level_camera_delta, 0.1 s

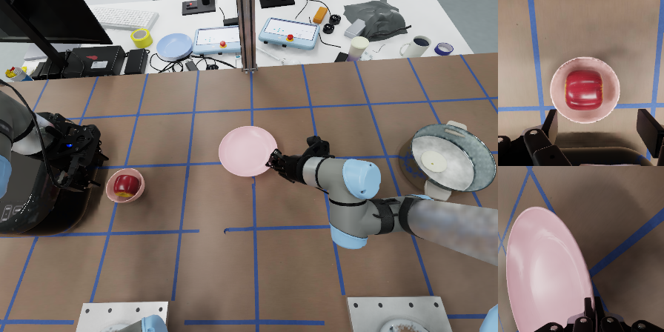R 41 621 284, -55 71 43, 56 70 -45, 5. L -424 499 216, 0 100 1, -1 1 -100, 74. Camera 694, -4 91 41, 100 5 0

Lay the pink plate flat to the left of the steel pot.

R615496486501500500495 L500500500500500500499
